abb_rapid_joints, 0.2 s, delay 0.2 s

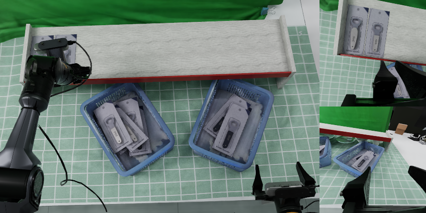R joints 4 3 1 -15 25 5, 174 -309 140, 92 -4 -39, 3 -99 16, 100. L joints -5 106 -91 2 58 -15, 446 262 164, 35 0 -94, 14 -99 5, 33. Camera 28 11 1024, 35 -1 -94, -2 -100 0
T_ROB_R: MoveAbsJ [4.2,2.5,0.8,-14.9,25.2,5.2], vmax, fine, tool0;
T_ROB_R: g_MoveTo 99.8;
T_ROB_L: MoveAbsJ [-5.3,105.6,-91.1,2.1,57.9,-15.2], vmax, fine, tool0;
T_ROB_L: g_MoveTo 32.6;

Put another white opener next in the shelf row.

T_ROB_L: MoveAbsJ [-13.0,95.3,-77.2,3.1,53.7,-30.9], vmax, fine, tool0;
T_ROB_L: g_MoveTo 33.9;
